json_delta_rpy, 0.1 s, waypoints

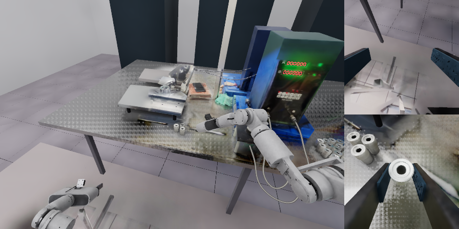R 742 -167 67, 65 27 -71, 38 -92 0, 30. L 516 408 -135, 74 0 -68, 1 -100 1, 94. Base. Camera 55 2 646, 81 0 -58, 0 -100 1

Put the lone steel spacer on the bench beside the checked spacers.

{"right": {"position": {"x": 5.4, "y": 7.0, "z": -23.7}, "rotation": {"roll": 0.0, "pitch": 0.0, "yaw": 1.8}, "grip": 0.00}, "left": {"position": {"x": 0.2, "y": 0.5, "z": 0.4}, "rotation": {"roll": 0.0, "pitch": -0.1, "yaw": 0.1}}}
